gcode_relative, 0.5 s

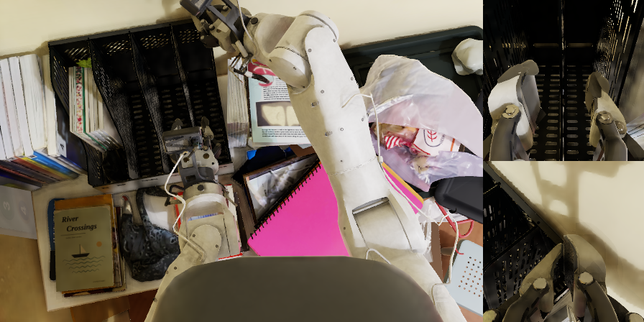R 626 83 314, 51 73 -45, 83 -56 1, 0. L 460 106 182, 95 16 -26, 17 -99 0, 40. Camera 188 11 1070, 21 -1 -98, -3 -100 0

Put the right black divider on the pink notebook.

T1 G91 G1 X0.4 Y0.4 Z-3.9
T2 G91 G1 X35.0 Y4.8 Z-19.3 A-0.2 B-0.2 C0.5 S0.0
